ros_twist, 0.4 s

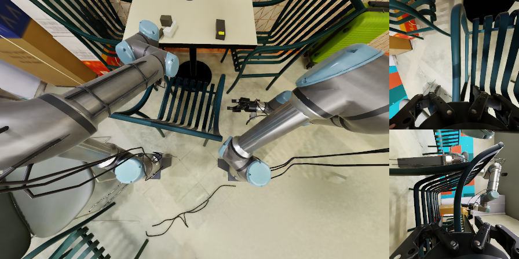R 410 -222 581, 7 100 2, 6 -2 100, 88. L 515 304 641, -13 38 -92, -22 -91 -35, 88. Camera 76 -3 1250, 23 1 -97, 2 -100 -1

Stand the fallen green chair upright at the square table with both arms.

right_twist: {linear: {x: 0.000, y: 0.000, z: 0.000}, angular: {x: 0.00, y: 0.00, z: 0.00}}
right_gripper: {position: 0.087}
left_twist: {linear: {x: -0.001, y: 0.000, z: 0.001}, angular: {x: 0.00, y: 0.00, z: 0.00}}
left_gripper: {position: 0.087}
